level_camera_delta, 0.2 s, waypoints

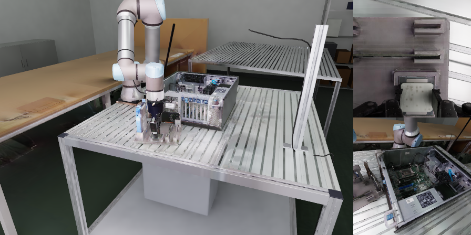R -93 540 1047, 0 100 0, -13 0 -99, 40. Camera 570, 0 40 92, 100 0 0

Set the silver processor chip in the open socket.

R500494501501500500460
